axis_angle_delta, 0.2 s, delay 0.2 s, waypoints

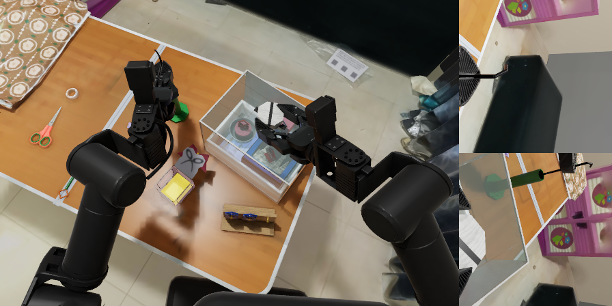R 505 3 192, 64 61 -47, 69 -72 -1, 60. L 579 272 219, 94 16 -31, 17 -99 1, 4. Camera 145 46 813, 37 6 -93, 15 -99 0

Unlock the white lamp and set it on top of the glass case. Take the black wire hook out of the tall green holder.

right position: 0.0 -0.2 0.0; rotation: -0.01 -0.01 1.00 31.1; gripper: 1.9
left position: 0.0 0.0 6.0; rotation: 0.71 -0.69 -0.13 1.1; gripper: 0.0
